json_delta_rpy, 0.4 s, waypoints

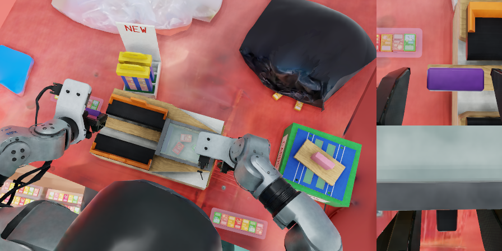R 250 -26 48, -4 22 -97, 98 17 0, 33. L 188 274 133, 56 10 -82, 18 -98 0, 54. Camera 115 -1 788, 22 11 -97, 46 -89 0

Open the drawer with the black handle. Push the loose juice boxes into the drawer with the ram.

{"right": {"position": {"x": -4.4, "y": -0.2, "z": -3.5}, "rotation": {"roll": 0.0, "pitch": 0.5, "yaw": 0.0}, "grip": 0.06}, "left": {"position": {"x": 0.3, "y": -1.0, "z": -3.5}, "rotation": {"roll": -0.6, "pitch": 0.0, "yaw": 0.3}, "grip": 0.42}}
